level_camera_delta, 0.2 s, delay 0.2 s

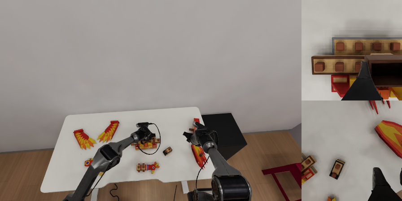R 245 836 361, 4 96 28, 85 11 -52, 27. L -53 987 454, -3 96 26, 100 0 10, 51. Camera 1073, -1 77 63, 100 1 0

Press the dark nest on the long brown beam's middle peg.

R500500500500500500501 L502501497500500500459
